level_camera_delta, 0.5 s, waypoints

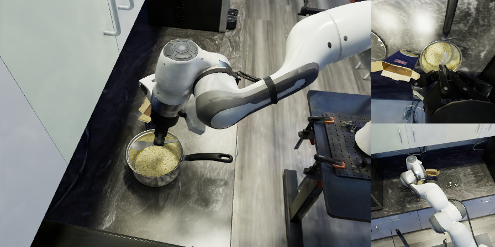R -78 702 489, -20 98 2, -11 0 -99, 10. Camera 859, 0 78 62, 100 0 0

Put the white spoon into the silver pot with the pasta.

R498557500500500500490
